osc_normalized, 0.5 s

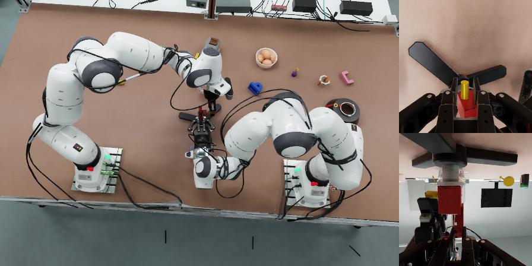R 232 25 142, 99 11 2, -11 99 0, 15. L 271 -30 90, -30 -7 -95, -94 -12 31, 27. Camera -302 10 1276, 36 1 -93, 6 -100 1

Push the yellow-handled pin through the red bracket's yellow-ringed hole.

[0.000, 0.000, 0.000, 0.000, 0.000, 0.000, 1.00, 0.056, 0.013, 0.176, 0.000, 0.000, 0.000, 0.39]
